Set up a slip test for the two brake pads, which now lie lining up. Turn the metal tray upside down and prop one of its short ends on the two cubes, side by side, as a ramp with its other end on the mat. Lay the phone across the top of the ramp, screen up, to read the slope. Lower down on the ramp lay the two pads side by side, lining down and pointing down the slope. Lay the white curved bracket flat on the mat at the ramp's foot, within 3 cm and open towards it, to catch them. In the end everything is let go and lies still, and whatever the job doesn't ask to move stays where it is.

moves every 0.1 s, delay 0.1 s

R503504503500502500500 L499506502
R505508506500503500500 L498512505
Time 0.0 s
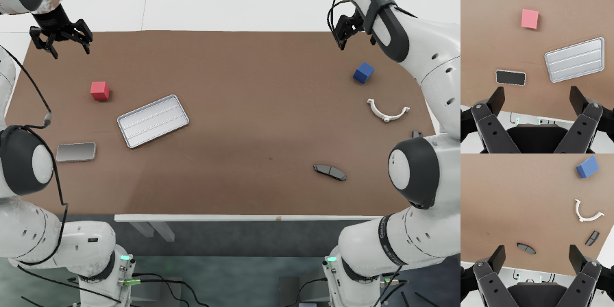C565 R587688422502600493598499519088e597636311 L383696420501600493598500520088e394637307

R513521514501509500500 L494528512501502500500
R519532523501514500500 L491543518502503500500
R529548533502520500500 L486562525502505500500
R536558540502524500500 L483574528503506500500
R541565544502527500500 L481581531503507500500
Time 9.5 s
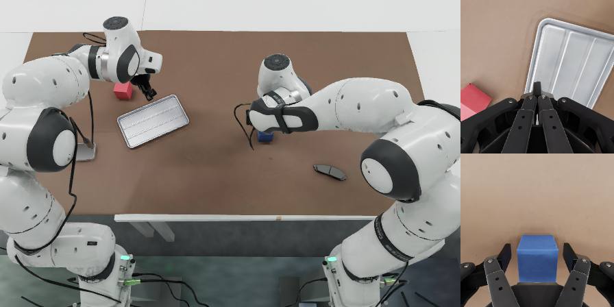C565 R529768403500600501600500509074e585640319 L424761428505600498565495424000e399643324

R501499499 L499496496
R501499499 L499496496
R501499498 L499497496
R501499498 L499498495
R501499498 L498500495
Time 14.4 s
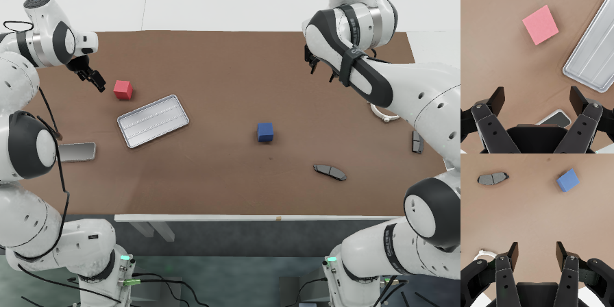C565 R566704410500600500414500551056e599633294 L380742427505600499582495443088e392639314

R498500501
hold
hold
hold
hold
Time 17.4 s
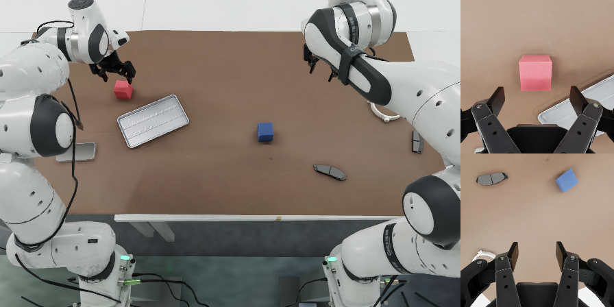C565 R565704410500600500414500551056e599633295 L395757442500600499599500490088e394647331

hold
L499498498
L500497498
L500498497
L500498497
L500498497
L500498497
L500498497
L500498497
L500498497
L500499497
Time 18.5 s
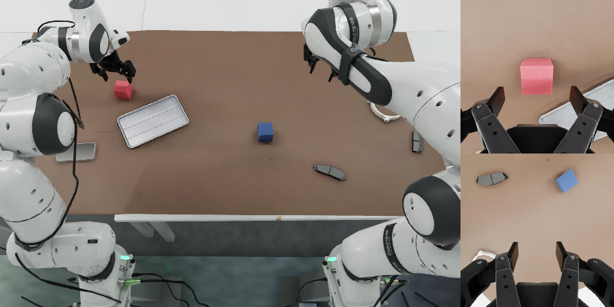C565 R565704410500600500414500551056e599633295 L395757443500600499599500490088e394647332

L500499497
L500500496
L500501497
L500501497
hold
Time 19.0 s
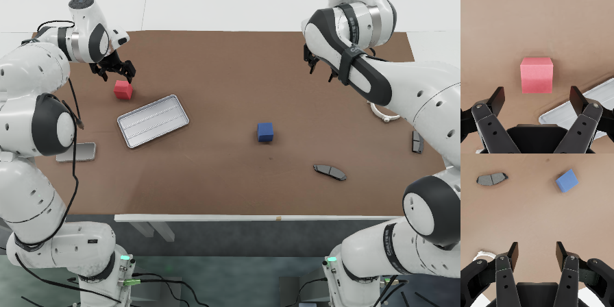C565 R565704410500600500414500551056e599633295 L395756443499600499599500490088e394647331

hold
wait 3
L500505501
L501511501
L501524502
L501535504
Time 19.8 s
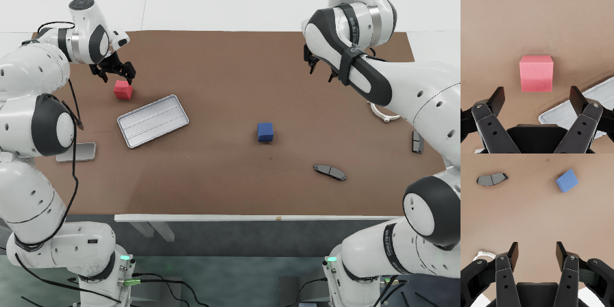C565 R565704410500600500414500551056e599633295 L395758441499600498599500490088e394647332

L501537506
L500536507
L500525508
L500515509
L500508509501500500460
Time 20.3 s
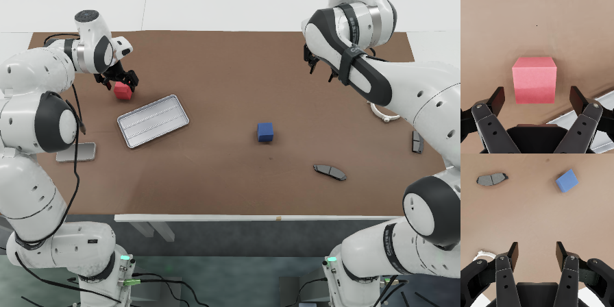C565 R565704410500600500414500551056e599633295 L395767441500600498599500490088e394649334

L499506509501500500460
L499505509501500500460
L499505509501500500460
L499505508501500500460
L499505507501500500460
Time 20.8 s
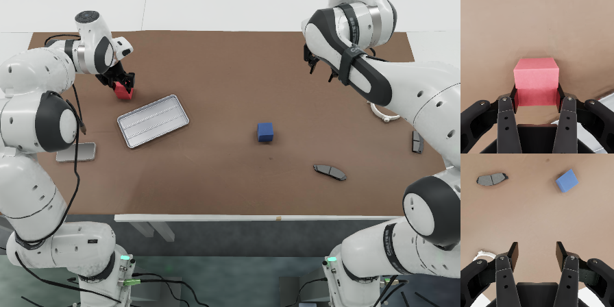C565 R565704410500600500414500551056e599633295 L395767441500600499599500490049e394649335

L499498506501500500460
L500492505500500500460
L509483501
L519475497500499500490
L543472489499498500490
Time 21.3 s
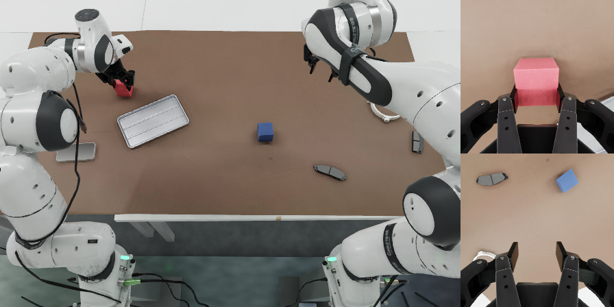C565 R565704410500600500414500551056e599633295 L396766444500600501599500490049e395649335

L563471482498497500490
L579474475498497500490
L586477472498497501490
L586482470499497501490
L584485469499496501490
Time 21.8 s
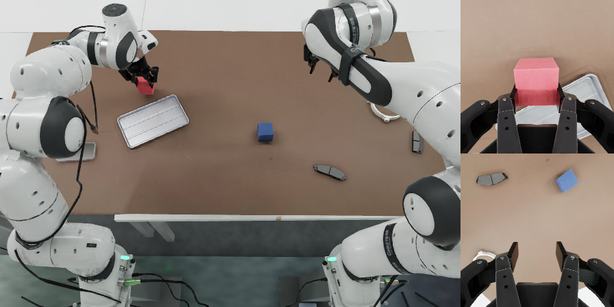C565 R565704410500600500414500551056e599633295 L422760441501600501600499493049e400648332

L582487469498496501490
L580487470498496501490
L580487472498496501490
L581487475498496501490
L583489478498496501490
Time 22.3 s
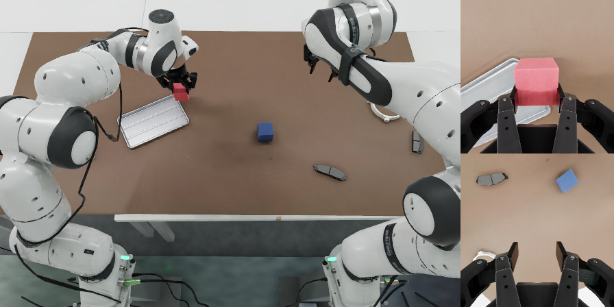C565 R565704410500600500414500551056e599633295 L456757432501600501600499498049e409648331

L584492480498496501490
L585494482498496501490
L586495483498496501490
L586495483498497501490
L586494484498497501490
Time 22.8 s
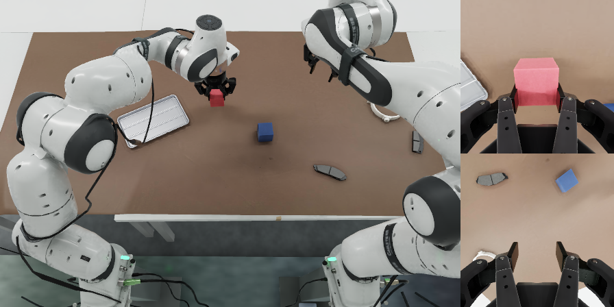C565 R565704410500600500414500551056e599633295 L492755424501600501600499503049e420654334

L586497483498496502490
L585499483498496502490
L574506484498497501490
L562512486498497501490
L538520488
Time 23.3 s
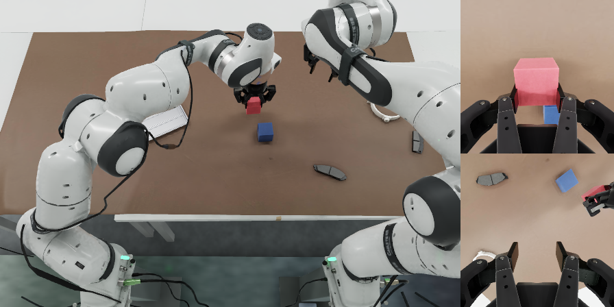C565 R565704410500600500414500551056e599633295 L521757417501600501600499507049e433663338

L519525490
L506521492
L501515494
L500508495
L500505494
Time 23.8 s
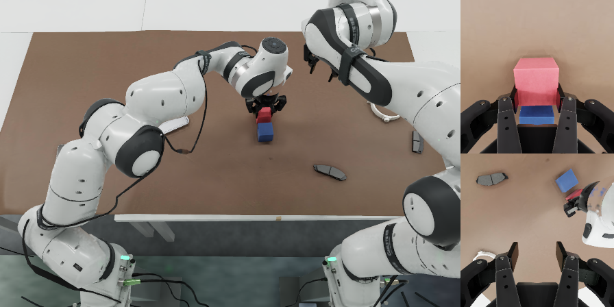C565 R565704410500600500414500551056e599633295 L528767414500600499600500509049e439671340

L499502493
L499500493
L499500493
L499500493
L499500493
L499500493
L499500493
L499500493
L499501493500500500525
L499501493500500500525
